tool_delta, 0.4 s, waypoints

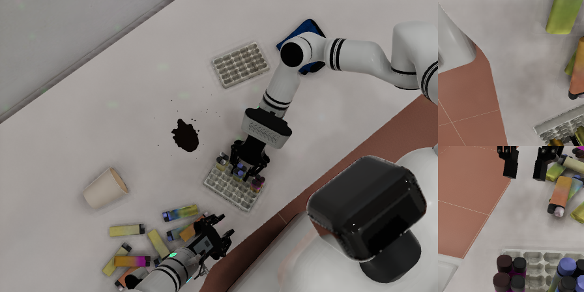R 51 1182 252, -33 76 -55, -86 0 52, 26. L 9 1122 120, 49 71 52, -53 -23 82, 31. Camera 1203, 0 97 26, 100 0 0

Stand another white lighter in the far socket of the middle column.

R501500500500499500501 L547502442525528565506
